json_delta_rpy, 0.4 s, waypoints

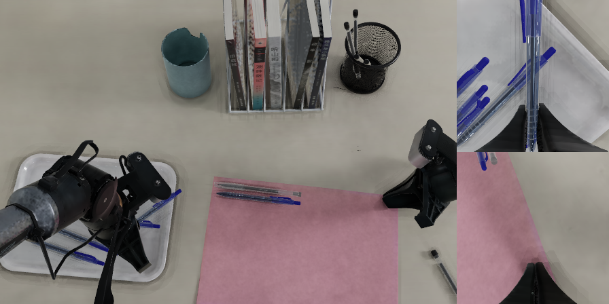R 291 -242 15, -4 69 -73, 80 -41 -43, 0. L 229 175 37, 4 -2 -100, -79 -61 -2, 7. Camera 3 -4 853, 40 2 -92, 1 -100 -2

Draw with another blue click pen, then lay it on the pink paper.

{"right": {"position": {"x": -3.0, "y": -1.2, "z": -5.4}, "rotation": {"roll": -0.6, "pitch": 0.7, "yaw": 0.6}}, "left": {"position": {"x": 15.4, "y": -54.9, "z": 25.0}, "rotation": {"roll": -5.0, "pitch": -12.9, "yaw": -6.3}, "grip": 0.00}}
